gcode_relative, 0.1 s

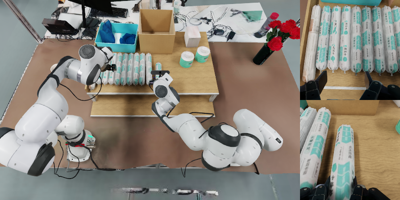R 414 -16 183, 69 1 -73, 2 -100 1, 39. L 369 319 357, 40 1 -91, 2 -100 -1, 71. Camera -279 26 1223, 45 2 -89, 2 -100 -1

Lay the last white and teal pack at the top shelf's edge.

T1 G91 G1 X6.0 Y1.0 Z-0.3 A-0.1 B1.9 C0.0 S0.0
T2 G91 G1 X0.0 Y0.0 Z0.0 A0.0 B0.0 C0.0 S70.0
